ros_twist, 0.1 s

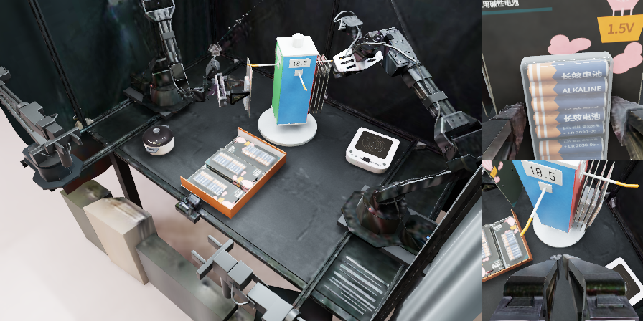R 131 -190 354, 23 55 -81, 92 -40 -1, 0. L 74 118 197, 74 -67 -1, -67 -74 -3, 50. Camera -758 -557 963, 53 44 -73, 64 -77 0

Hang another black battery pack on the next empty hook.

right_twist: {linear: {x: 0.000, y: 0.000, z: 0.000}, angular: {x: 0.00, y: 0.00, z: 0.00}}
right_gripper: {position: 0.000}
left_twist: {linear: {x: 0.070, y: -0.060, z: -0.005}, angular: {x: 0.00, y: 0.00, z: 0.00}}
left_gripper: {position: 0.037}
